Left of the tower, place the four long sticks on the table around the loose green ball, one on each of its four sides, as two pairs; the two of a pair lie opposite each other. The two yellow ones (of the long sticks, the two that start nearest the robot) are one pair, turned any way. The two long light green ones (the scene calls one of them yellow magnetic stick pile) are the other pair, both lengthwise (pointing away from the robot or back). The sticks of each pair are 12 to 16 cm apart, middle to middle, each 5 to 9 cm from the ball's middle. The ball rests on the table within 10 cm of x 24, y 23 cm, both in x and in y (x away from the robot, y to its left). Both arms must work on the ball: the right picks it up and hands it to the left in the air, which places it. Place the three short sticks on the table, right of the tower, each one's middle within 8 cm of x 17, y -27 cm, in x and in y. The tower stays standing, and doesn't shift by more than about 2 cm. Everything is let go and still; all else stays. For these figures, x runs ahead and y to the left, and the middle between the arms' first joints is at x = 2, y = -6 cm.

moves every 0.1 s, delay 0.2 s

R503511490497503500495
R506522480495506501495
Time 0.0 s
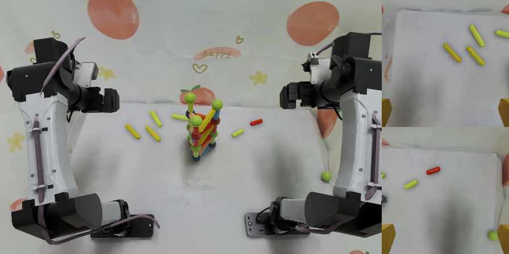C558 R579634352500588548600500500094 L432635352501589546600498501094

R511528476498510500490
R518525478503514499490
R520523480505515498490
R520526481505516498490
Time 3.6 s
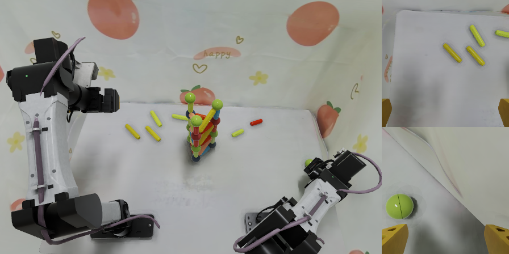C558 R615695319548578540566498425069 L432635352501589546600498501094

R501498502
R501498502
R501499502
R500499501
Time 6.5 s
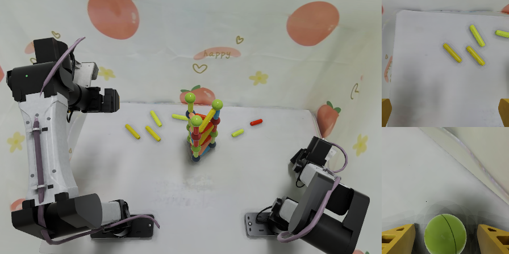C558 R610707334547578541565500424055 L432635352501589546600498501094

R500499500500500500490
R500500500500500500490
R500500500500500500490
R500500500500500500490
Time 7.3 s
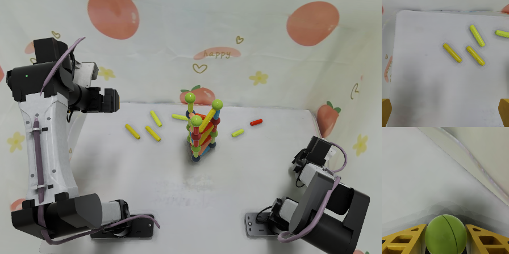C558 R610707334548578540565500424033 L432635352501589546600498501094

R505475510506500497505
R499462505506500497500
R495451502507500496500
R496456504507500496500
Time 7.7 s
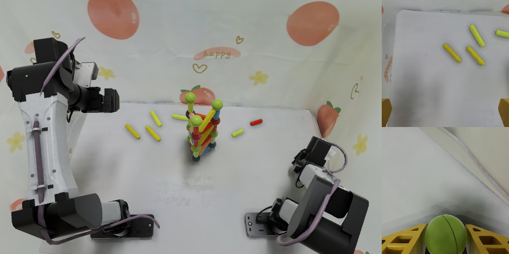C558 R609706333547579539565499424033 L432635352501589546600498501094

R500467505506501497500
R500480503503501499500
R500484502503501499500
R500482503503501499500
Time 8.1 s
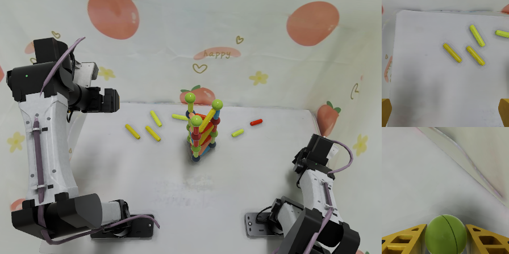C558 R606699331547578540566499425033 L432635352501589546600498501094

R500482503503501499500
R501482505504501498500
R503482508505501498500
R504483508505501498500
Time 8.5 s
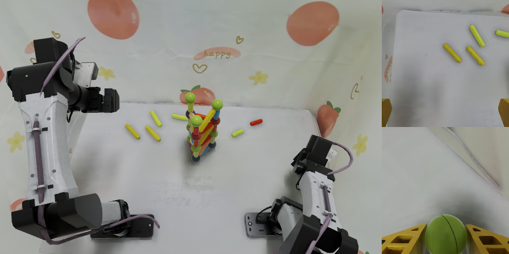C558 R604699328546580538566498425033 L432635352501589546600498501094

R505483508505501498500
R505483509505501498500
R505484509504501498500
R504487507504500498500
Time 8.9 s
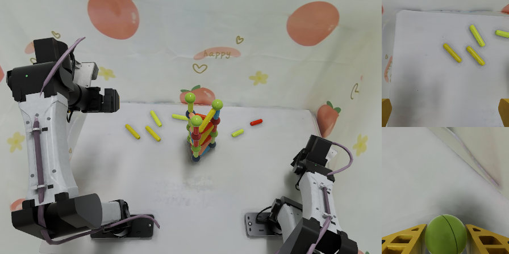C558 R604698328546580538565498424033 L432635352501589546600498501094

R502493503
R501497501
hold
hold
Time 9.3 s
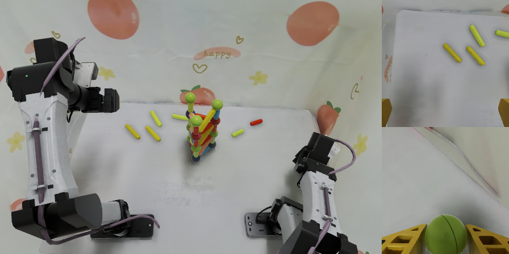C558 R605694330548578541565500424033 L432635352501589546600498501094

hold
R492495507503495499500 L503501500500501499495
R484490513507490499500 L506502499500501497495
R472487517509484499500 L513505497500503494490
R463489517509480500500 L520507495500504491490
R469497511504483501500 L519503496501504492490
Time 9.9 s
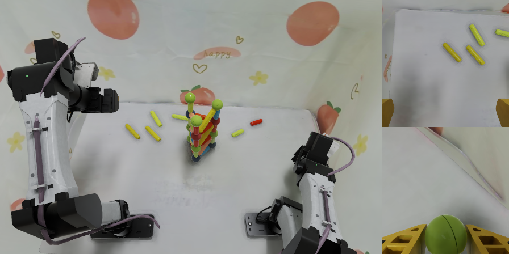C558 R603691333547574548569502428033 L432636351502589545600497501088

R466503507502483502500 L524501494501505490490
R461505506501480502500 L528502491500506488490
R468507504500484502500 L524501492500505490490
R467509503500483502500 L527503490499505488490
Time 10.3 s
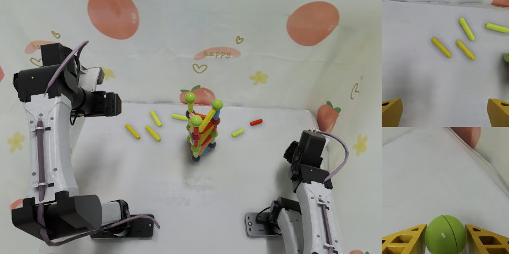C558 R593686338538568562581508442033 L437639350511590542599489498072

R462511501499480502500 L531506488498506487491
R455512501499476503500 L535508485496507485495
R453512501499475503500 L536508484495507484500
R452511501500474502500 L536508485495506483500
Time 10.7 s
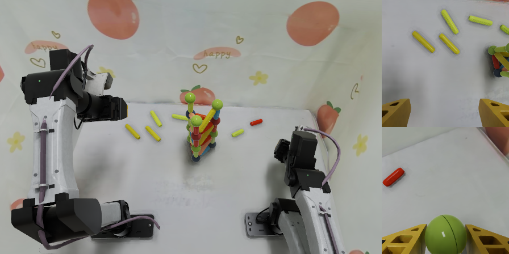C558 R582683341524565572591511459033 L444643348522590538598479493058

R452510501501474502500 L537508485495506483500
R453505500503474502500 L536506488495506483500
R453503499504475502500 L535504491496506484500
R467507497502482501500 L526500495499505488500
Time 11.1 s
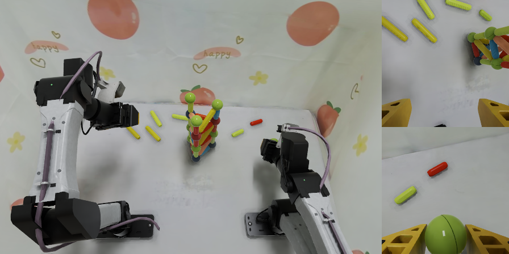C558 R568680344503560580598514485033 L454648343537589528593464490058

R468506494502482501500 L525501496498504488500
R465503491504481501500 L527502495497505487500
R469504491504483501500 L523501496498504489500
R468508487502481501500 L525503495497504488500
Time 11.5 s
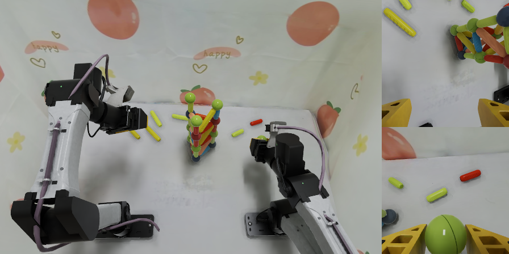C558 R556676344486554583598516507033 L461650342548585522588454488058

R465513483502479500500 L527505494496505486500
R457513479502475500500 L530507491494506485500
R456514477502474500500 L530506491494506484500
R457514477503474500500 L529505489494506484500
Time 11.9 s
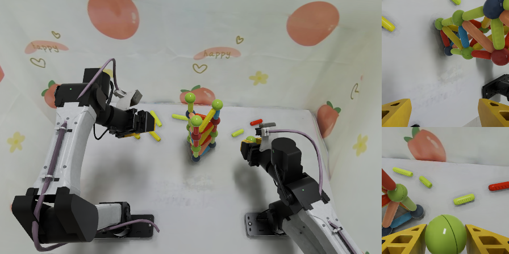C558 R545672341468547582595517527033 L467653340557581516582444487058

R457513477504474501500 L527505487494506484500
R456512477504474501500 L524503487496506483500
R456512476504474501500 L521501488499506483500
R457514476504474500500 L516498485500507483500
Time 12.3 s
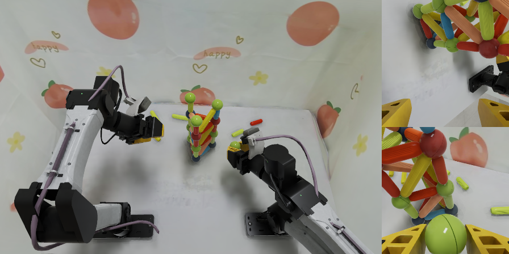C558 R531670336445538575583516553033 L474657336568573507574434488058

R458517475503474499500 L512496482501508484500
R472521481500481497500 L508493487503507487500
R472521480501481497500 L505493484502506487500
R467517478503479499500 L503494479500506486500
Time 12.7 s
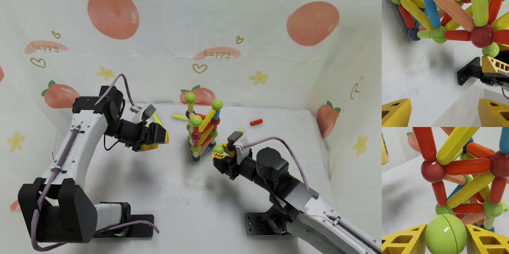C558 R517667331427528562567514573033 L478660332577564500564424488058

R473519480501482498500 L503495483500505489500
R473522478501481498500 L505495485502505488500
R469518476503479500500 L506496482500505487500
R476519478501482498500 L505497485500504489500
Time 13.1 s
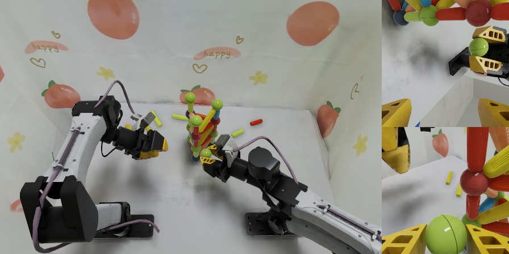C558 R508666327416522550553510584033 L478660325582557493556418489058

R479523477500483496500 L508495485498503490500
R479516478501483499500 L510495483495502491500
R478514478502483500500 L511495480492501491500
R484516481501486498500 L510494485495501493500
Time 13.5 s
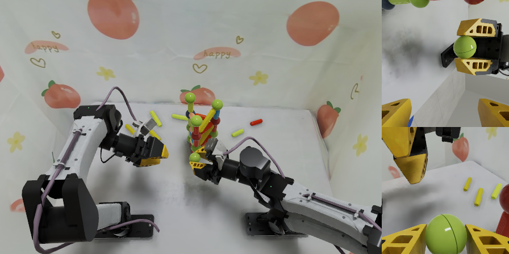C558 R499666324409518537539507592033 L480661319586550487550413493058

R488510483501488499500 L509494492500501494500
R490505485502490500500 L508494497503500495500
R490501487503491501500 L508495499503500496500
R491500489503492502500 L507495500503499496500
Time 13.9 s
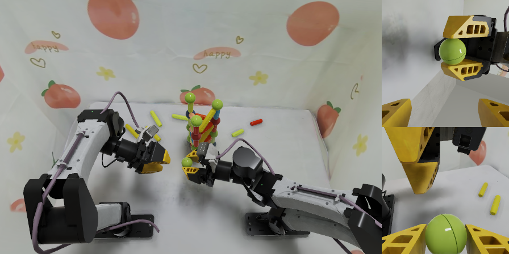C558 R493667320405516527528506596033 L481661315587546482546411499058

R492499490503492502500 L507496501503499496500
R492499490502492501500 L506496501503499496500
R491498490502492501500 L506496500503500497500
R492496491503493502500 L506495500502500497500
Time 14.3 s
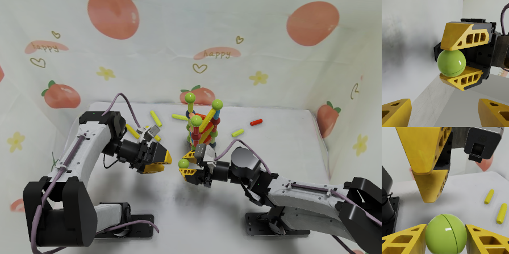C558 R491666319403513523523503597033 L482662316587546484546411497058

R494499492502495501500 L505495499502500497500
R497501492501496500500 L504495499502499497500
R498502493500496500500 L504494499502500496500
R498502494500497500500 L504494499502500496500
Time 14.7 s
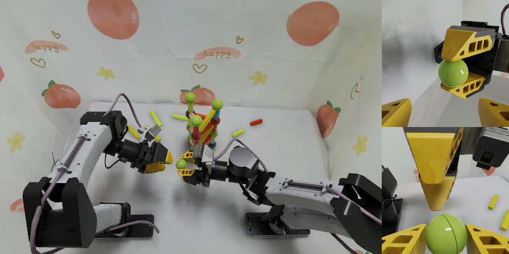C558 R489665318402511519520502598033 L483662316587546484546411496058

R498502494500497500500 L504494499502500496500
R499502495 L503495499502500497500
R499502497 L502496499
R500502498 L501498500
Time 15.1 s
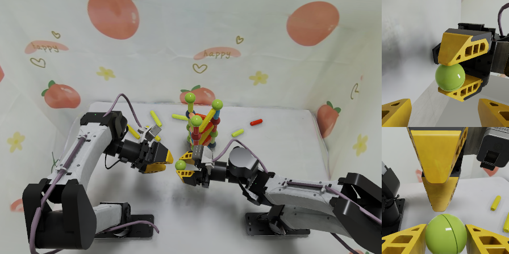C558 R488665317402510518518502598033 L483661316588545484544410496058

R500502499
hold
hold
hold
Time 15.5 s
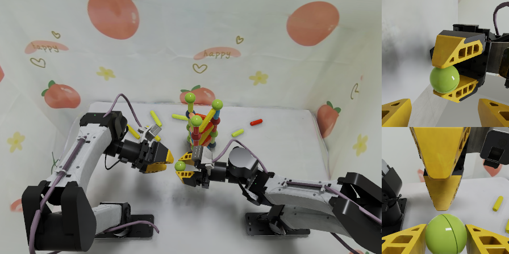C558 R488665316402510517517502599033 L484660316589543485543410495058

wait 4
L505503495497500501500
L510505491493500501500
L514507491492499501500
L515507494492498501500
L512505496492497501500
L510504496491496501500
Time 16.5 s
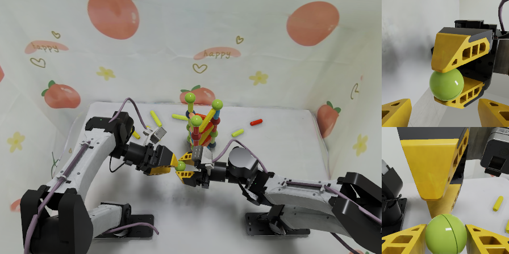C558 R488665316402510517517502599033 L487663314588544483543410491058

L508504497492496501500
L506502497492496501500
L505502498493497501500
L505501500495497501500
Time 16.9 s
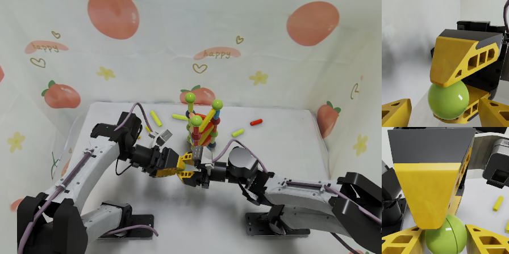C558 R488665316402510517517502599033 L491665313588544483544410493058

L505501503498498500500
L504500505500498500500
L502500504
hold
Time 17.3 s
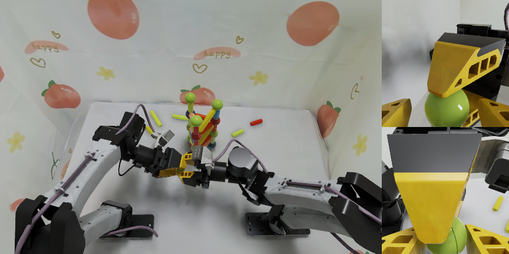C558 R488665316402510517517502599033 L493666314588544484543410493058

hold
L500500501499498501495
L500500501499498500495
L500500501499499501490
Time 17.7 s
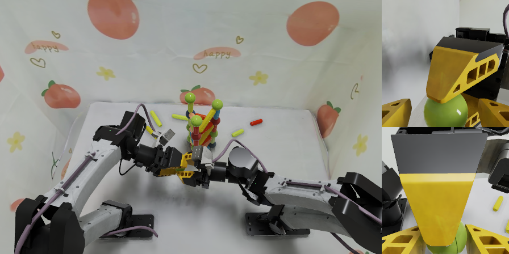C558 R488665316402510517517502599033 L493666314589543484543410493057

L500501500499499501490
L500501501499500501490
L500501501500500501490
L500501501500500500490
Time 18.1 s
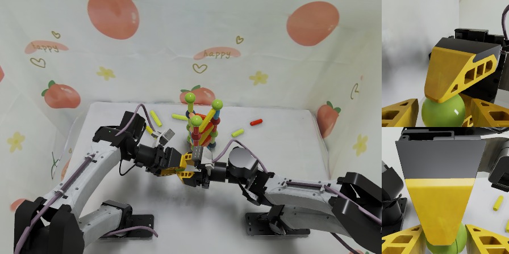C558 R488665316402510517517502599033 L493665314589543485543410495043

L500501501500500500490
L500501501500500500490
L500500501500500500490
L500500501500500500495
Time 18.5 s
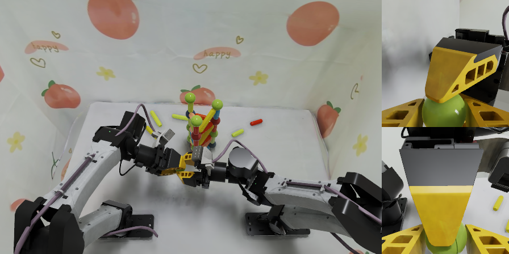C558 R488665316402510517517502599033 L493665314589544485543410495033

R500500500500500500519 L500500501500500500495
R500500500500500500519 L500500501500500500495
R500500500500500500511 L500500501500500500505
hold
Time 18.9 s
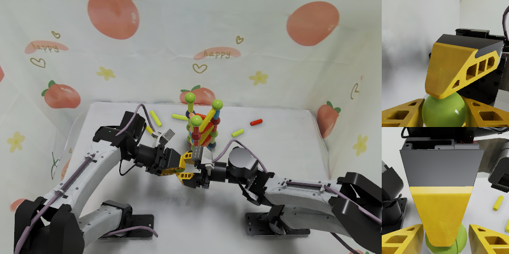C558 R488665316402510517517502599045 L493666314589544485543410495032

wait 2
R509493499502500502500 L494496506504500499500
R518485497505500505500 L488492512507500499500
R530487501504500503500 L478493515509500502500
R537494507502500500500 L472494518511500505500
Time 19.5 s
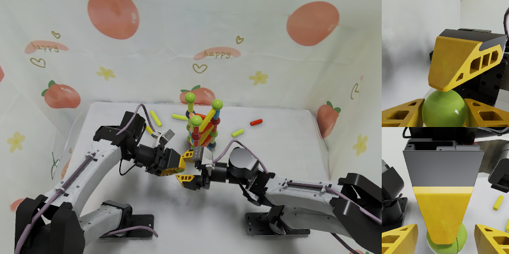C558 R489665316402510516517501599051 L492666314588544484544410497032

R539502508501498498500 L469498517512501508500
R536505509500496495500 L469504518512502511500
R533508511498495491500 L470508517511502514500
R531505513498495490500 L469511516509502516500
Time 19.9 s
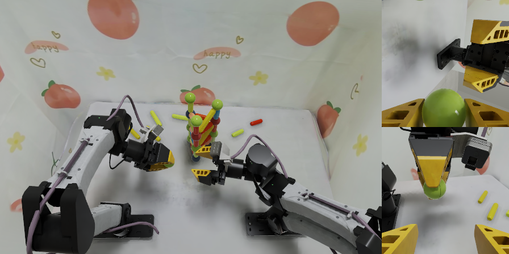C558 R502665321403511522522501597051 L484665319586549488549413497032

R519487510505493496500 L476509511507501513500
R518483515508493497500 L476509507503501513500
R521490519505494495500 L475509503499500513500
R526496525504496493500 L472510503497499515500
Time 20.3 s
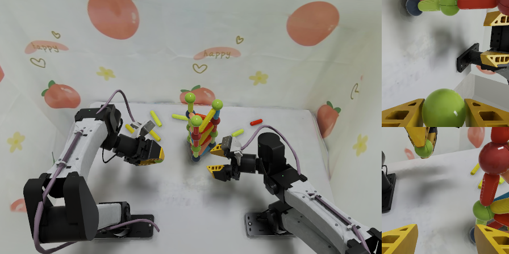C558 R513672325406526521524509597051 L476668323579561491560421492032

R519490521509495496500 L476508503498499512500
R520491524511495496500 L476509503498500513500
R523493526509496495500 L475510504498500514500
R528498531507497493500 L473512504498499515500
